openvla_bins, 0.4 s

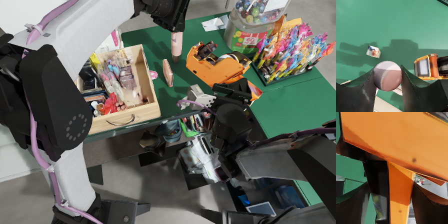R 206 -73 528, 21 -83 52, 13 -50 -85, 58. L 31 -262 529, 59 -25 77, 72 60 -35, 32. Camera 571, -3 -45 -89

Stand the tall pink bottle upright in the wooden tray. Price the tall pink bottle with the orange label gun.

126 126 129 128 128 128 48 128 127 128 128 128 128 51
